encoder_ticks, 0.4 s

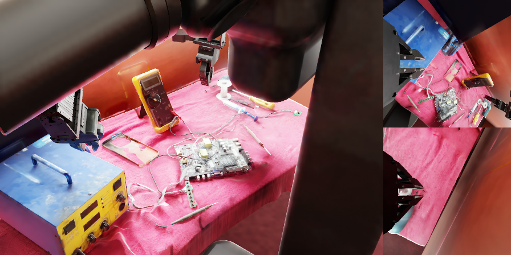R joints -52 -46 77 -56 -66 60 7, 450 -436 48, 7 -3 -100, 25 -97 5, 15. L joints -37 74 -66 -135 76 49 17, 318 169 200, 32 -39 -86, -76 -65 1, 19. Camera -231 518 677, 50 -64 -58, -79 -62 0
1454,1528,2922,1408,1295,2730,2124,15,1627,2892,1298,510,2916,2610,2240,19

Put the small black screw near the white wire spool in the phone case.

1456,1541,2929,1431,1306,2717,2138,16,1627,2892,1298,510,2916,2610,2240,20
